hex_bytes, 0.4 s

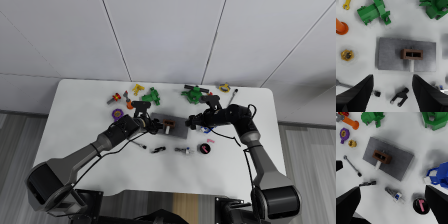R 121 767 271, -44 88 19, 89 39 25, 100. L -85 801 275, 21 91 35, 97 -17 -15, 63. Camera 958, -1 92 38, 100 1 0

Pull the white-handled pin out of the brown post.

74294A86668D62C2E1000604A84A6C952937952992
